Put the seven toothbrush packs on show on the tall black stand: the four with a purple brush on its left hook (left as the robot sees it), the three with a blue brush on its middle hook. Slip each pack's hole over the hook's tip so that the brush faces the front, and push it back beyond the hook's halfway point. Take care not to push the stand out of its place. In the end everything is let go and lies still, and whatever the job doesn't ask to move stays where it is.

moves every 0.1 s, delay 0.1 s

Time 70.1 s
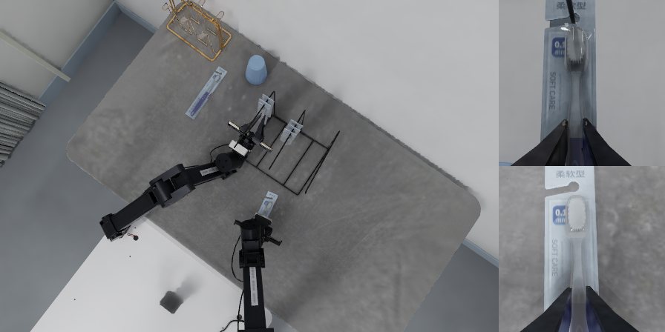C584 R512803231523588542589499455010 L513758319549453573583501445016

R491473509508499495492 L497500494499500501520
R484460522516498491492 L492497491498500500500
R479453536526499486492 L482499486493500503500
R475452543531500484492 L474501484488500506500
R474450546535502483492 L466507498481499511500
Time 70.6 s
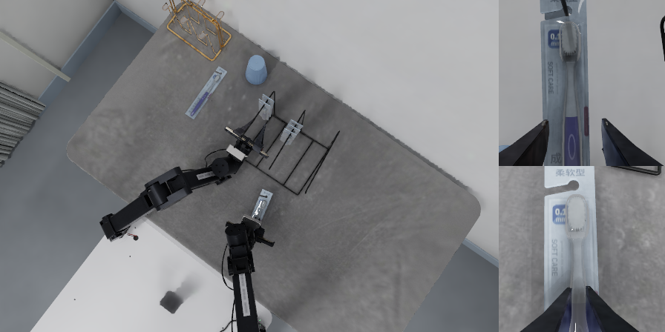C584 R506793235534577554590490458010 L509760313554462575582504443036

R473451546535503483492 L461515512475499515500
R474453544534503484492 L459521525472498517500
R474453543534503486492 L461525528472499517500
R476454538532503489492 L464527527472500517500
R478456533529503491492 L465526527473500516500
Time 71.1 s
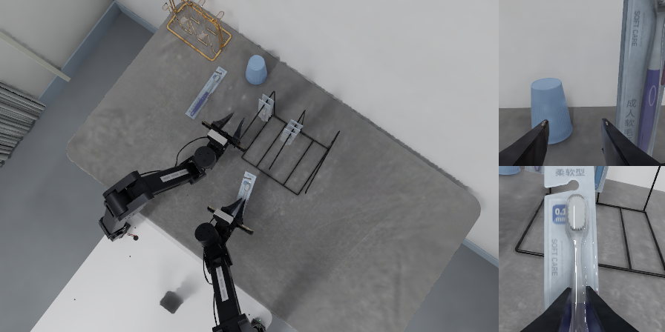C584 R493778254553530579585483450010 L489768323555513582583504444036

R480458530528503493492 L465524527473500516500
R480461528527503494492 L465523527473500515500
R480461527526503495492 L464522527473500515500
R480461526525502495492 L464522526473500515500
R484464523522502496492 L465523523474500515500
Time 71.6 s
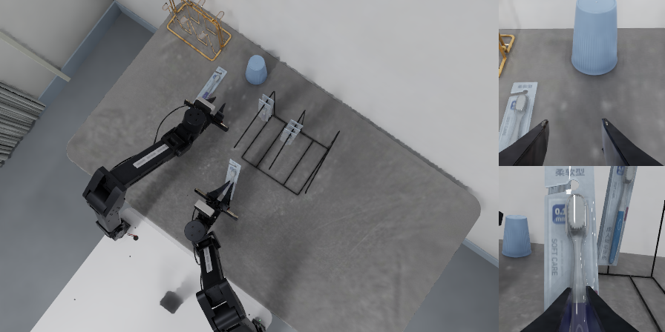C584 R485767267558498581581490442010 L474777337546555570582502443036

R487468520520502496492 L466523520475500515500
R494475515514501498492 L472519516479500512500
R499482511510499499492 L476515513483500510500
R502485510507499500492 L484509507489500507500
R502489508506498501492 L490505503493500504500
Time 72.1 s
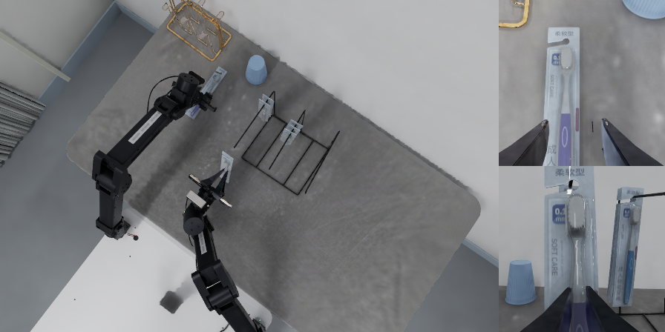C584 R483760275561481577578495438010 L461786347531583547583500444036

R501490507505498501492 L496500502497500501500
R500490506505498501492 L499498502
R498490504505497501492 L499497503
R497491502505497501492 L500497503
R497491501505497501492 L500497503
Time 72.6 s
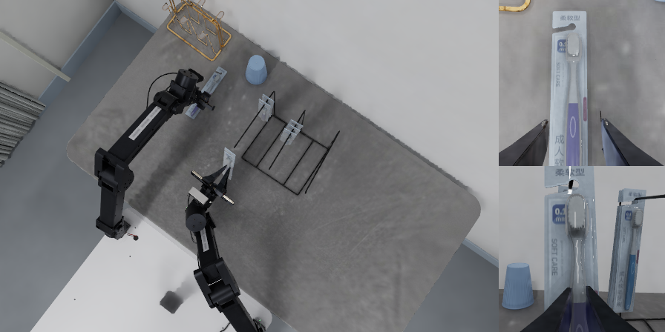C584 R484760277560480577578494438010 L459787347529586542582500443036

R497491501505498502492 L500497503
R497491500505498502492 L500498502
R498492500504498502492
R498495500503499501492
R499496500
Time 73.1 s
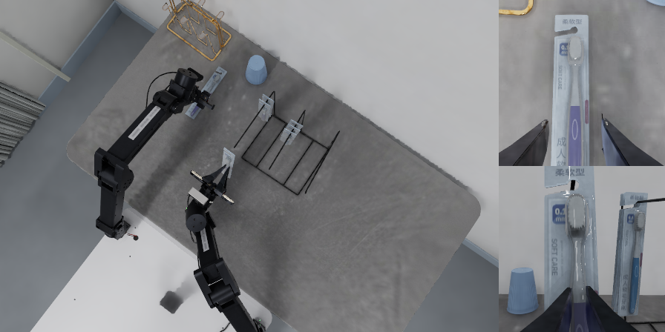C584 R484759278559479578579497439010 L459787347530585543583500444036

R499497500
hold
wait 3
R502499503 L502505503
R504498506 L503511506
R506498509 L505519509
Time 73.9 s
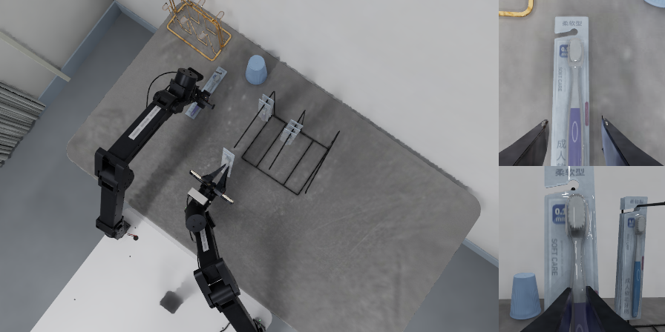C584 R484757278559477577579499439010 L460788348530585543583500444036

R508498510 L506524511
R507500508 L505526510
R505503506 L504526508
R504505505 L503521506
R504505505 L502518503
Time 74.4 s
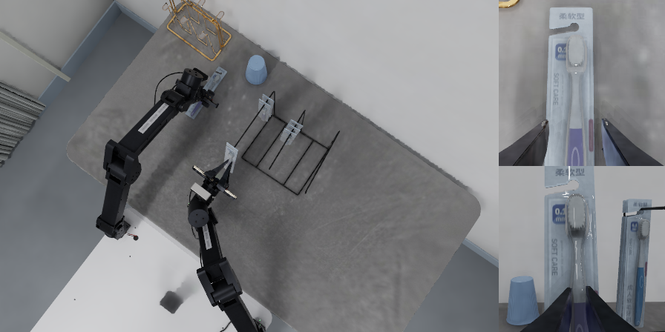C584 R486756281559477577579498439010 L462799352530585543583500444036

R504505505 L501512502
R504505505 L501510501
R503504504 L500505500
R502502502 L500503500
R501501501 L500503500
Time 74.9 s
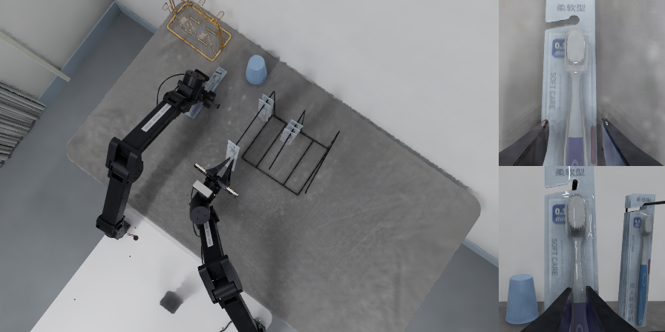C584 R487757283559477577579498439010 L462803353530585543583500444036

R501502500 L500502500
R501502500 L500502500
R501502500
R501501500
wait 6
R502502502500496502492 L500501499500500501464
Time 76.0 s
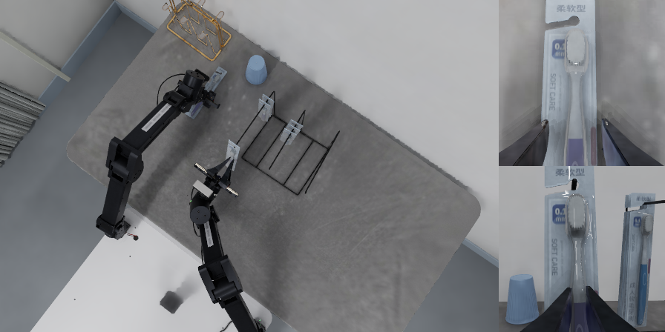C584 R487758283559478577579498439010 L462803353530585543583500444036

R503504503500491503492 L500501499500500500464
R505505505500493502492 L500501499500500500479
R505506508500497501492 L500501498500500500491
R506504511 L500501499500500500492
R509502514501500499492 L500501499499500501492
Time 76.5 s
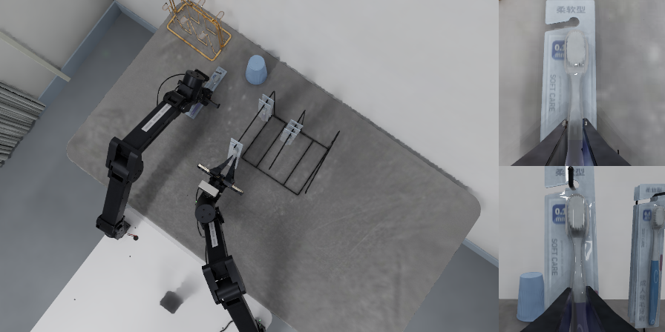C584 R490759286553478582584501445010 L462803353530585544583500444009

R512501518503500498492
R514501521503500497492 L499501498
R516501522503501496492 L499501498
R516501522503501496492
R516501522502500496492
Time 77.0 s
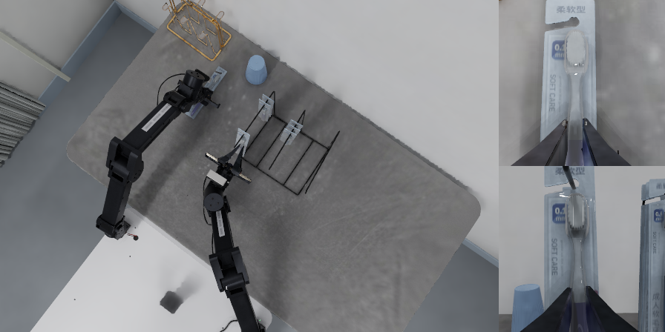C584 R497759296553471580584502446010 L462803353530585544583500444009

R515501522502500497492
R515500522502501497492
R515500522503501496492
R515500522502500496492
R515500522502500497492
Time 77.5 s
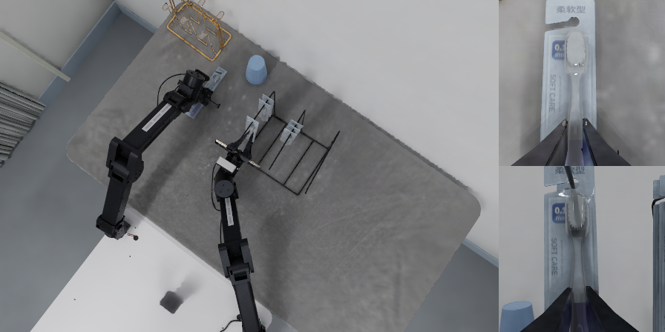C584 R504759306551465578584502446010 L462803353530585544583500444009

R513500520
R512500518
R508501514
R506501510
R502501505
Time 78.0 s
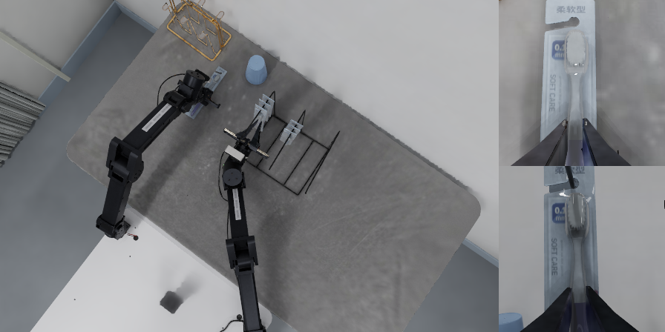C584 R510758314551462577584501445010 L462803353530585544583500444009

R500502502
R500502501
hold
hold
hold
hold
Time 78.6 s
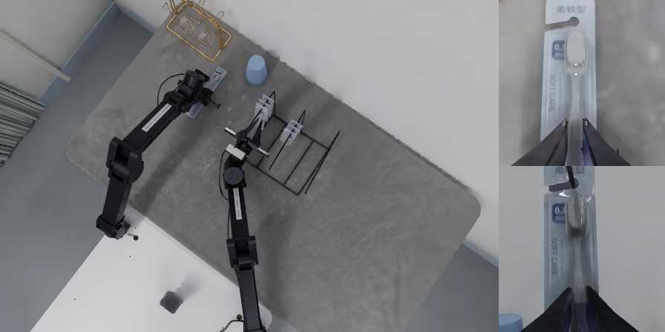C584 R510758315551463577584501445010 L462803353530585544583500444009

hold
R500501501499500499528
R500501501499500499528
R500500500500500500520
R499497499
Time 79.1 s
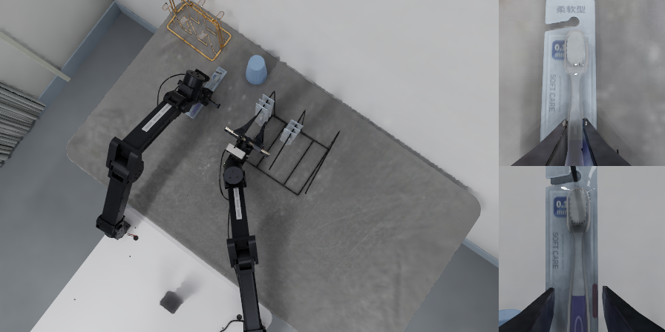C584 R510760315551464578584500445036 L462803353530585544583500444009

R499497499
R500497499
R500497499
R496499496
R493500493
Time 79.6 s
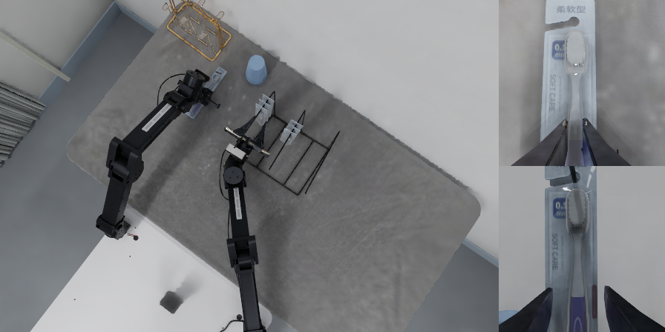C584 R510759315551463578584500446036 L462803353530585544583500444009

R488502483499500500500 L500493498
R484501474499500501500 L500486496501500499492
R486498465497499502500 L505474482505502497492
R491497459495499503500 L510464472509505494492
R500495454493498505500 L516457464516505490492
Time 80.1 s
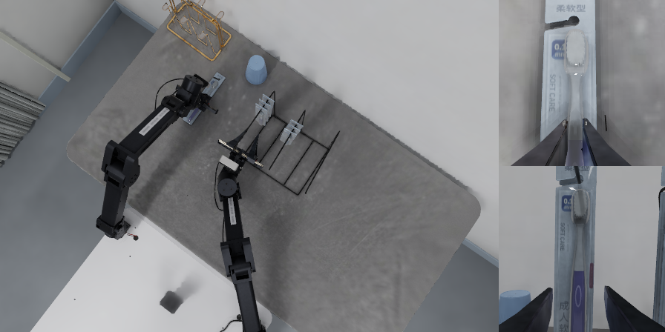C584 R504762304549469581585497447036 L461801345529586541581500442009

R508496451490498507500 L516459459520505487492
R514495444488498508500 L515460456524502484492
R516497438485497509500 L513457456527500480492
R520497435484496510500 L513453459528498477492
R524499434482496511500 L513452461529496475492
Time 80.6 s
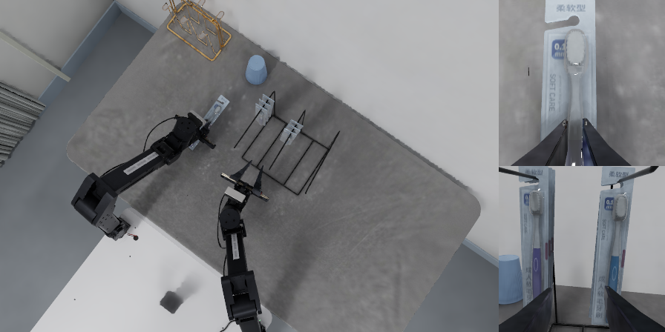C584 R510759273547495588588494452036 L465787315550562561577502436009

R524500436483496511500 L513453461528495475492
R522502438483496511500 L512454460527495475492
R517504450485496510500 L511454459526495475492
R513505460488497508500 L509453457524495475492
R508506473491498505500 L511450455523495476492
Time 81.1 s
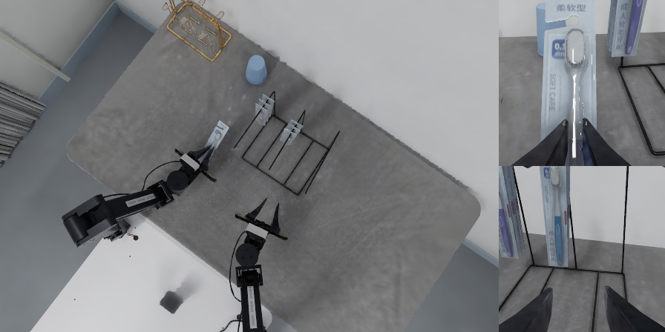C584 R520757246541522588591497458036 L471775290561520577578501438009

R505504482495499504500 L512449454523496478492
R502502491498500502500 L516452463520496483492
R501500496 L518456473516496487492
R501499498 L515468489511496492492
R501498498 L510480499507497495492
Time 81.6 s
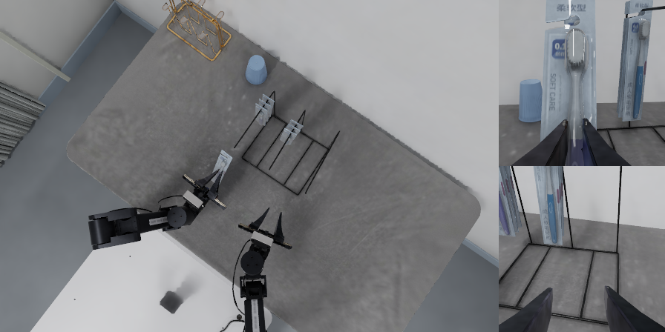C584 R521759242540528587591497459036 L479761274560488579579501439009

R501498498 L506487506503498496492
R501498498 L504489508501499496492
L502490508501499496492
L502492506501499496492
L501492504501500496492
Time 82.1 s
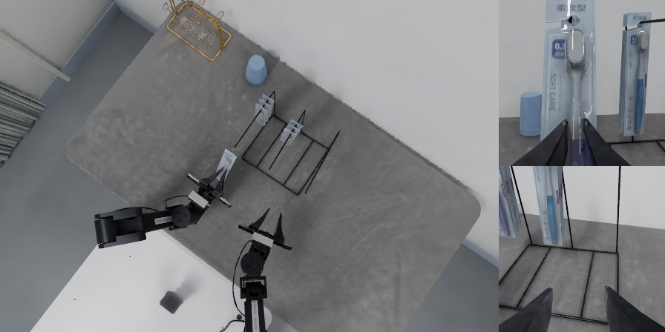C584 R521758242540528588591498459036 L483758276558485580581503441009

L500491503501500496492
L499490501501500496492
L499491501500500496492
L499491501500500496492
L499491501501500496492
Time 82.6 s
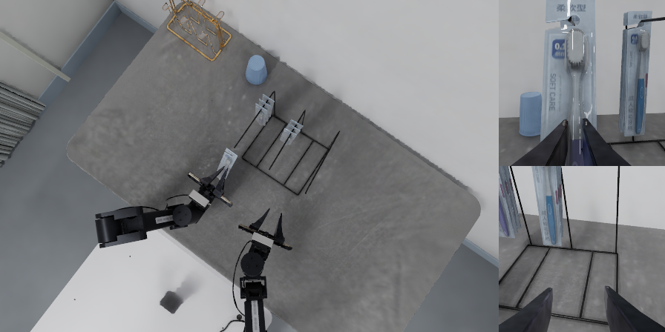C584 R521758242540528587591498459036 L483758276558485580581503441009

L499493501501500497492
L500495500
L500497500
hold
hold
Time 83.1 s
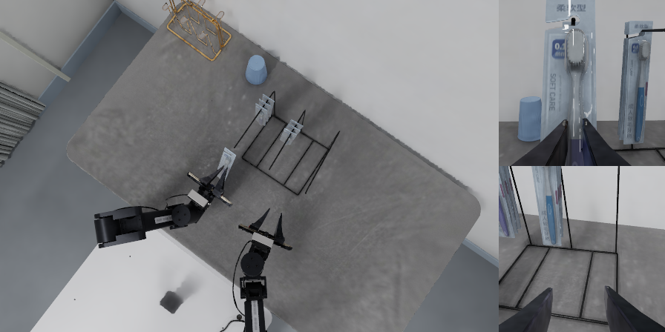C584 R521758242540528587591498459036 L483756276558483580581501441009

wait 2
L502499503500498501492
L504497506500496501492
L504498509500497501492
L504499510
L504502509
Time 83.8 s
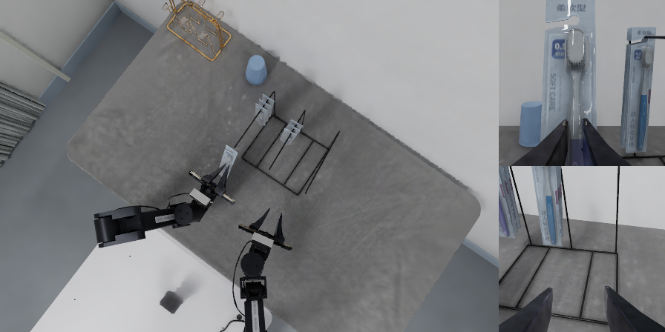C584 R521758242540528587591498459036 L484754279555482581583501444009

L505503505
L504505504
L503506504
L503506504
L503505504
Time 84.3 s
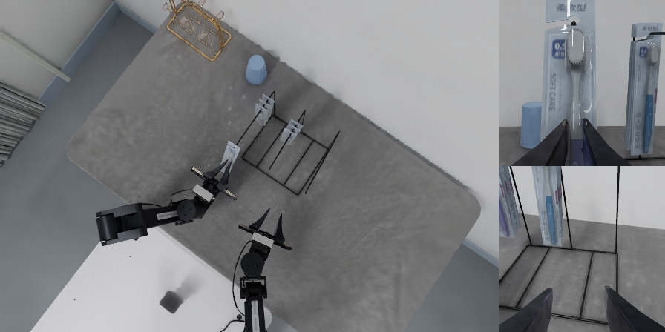C584 R521758242540528587591498459036 L486755281556482581583502444009

L502503503
L501502501
hold
L501502500
L501502500
L500502500
hold
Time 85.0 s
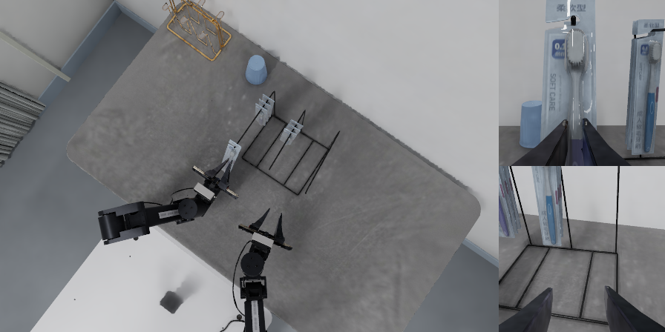C584 R521758242540528587591498459036 L487756282556482581583502444009

hold
L501504502
L502506504
L504505507
L505505508
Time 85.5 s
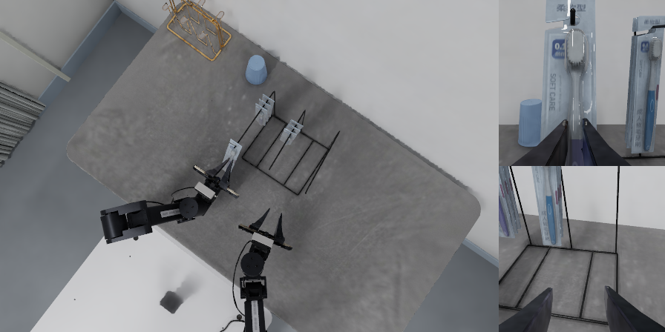C584 R521758242540527587591498459036 L487757283556482581582501443009

L508503512501500500492
L510502515503500499492
L513502519504500498492
L514501521505500497492
L515501522506500497492
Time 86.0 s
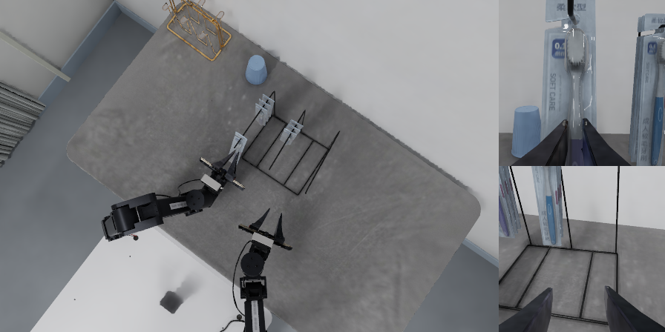C584 R521758242540527587591498459036 L492758290555477580582500443009

L515501522506499498492
L515501522505499498492
L515501522505500498492
L515500522505500499492
L515500522504500499492
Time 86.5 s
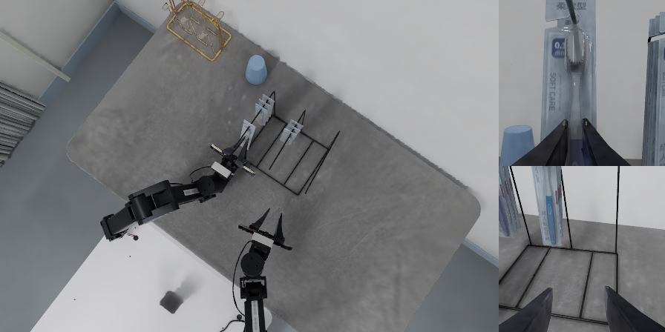C584 R521758242540527587591498459036 L501758302553466578583500444009

L515500520504500499492
L515502519504500499492
L512502515504500499492
L508502511
L504502506
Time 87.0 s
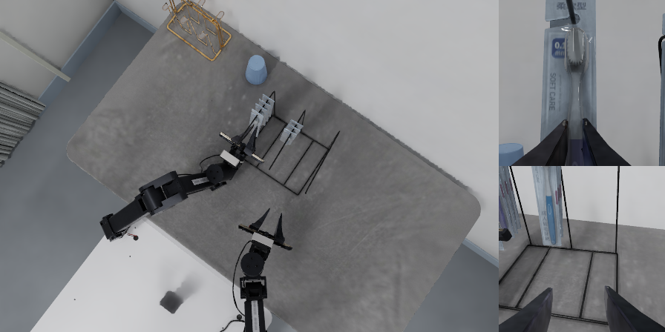C584 R521758242540527587591498459036 L507757310552460576583500444009

L502502502
L501503501
L501503501
L501503500
L501503500
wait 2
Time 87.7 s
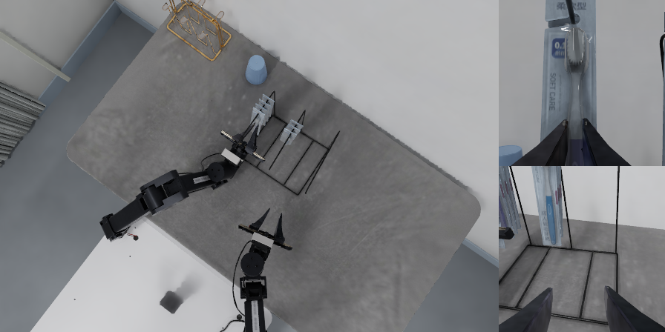C584 R521758242540527587591498459036 L507758311552460576583500444009

hold
L500501500500500500528
L501501500500500500528
L501500500500500500520
hold
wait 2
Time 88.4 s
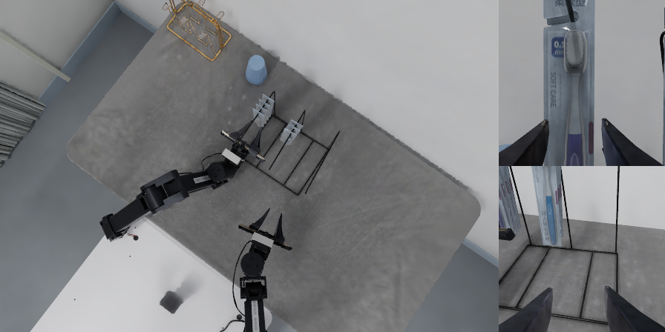C584 R521758242540527587591498459036 L508758311552460576583501444036

hold
L496500494499500501500
L493500488498500501500
L485498474494500503500
L477497463491500505500
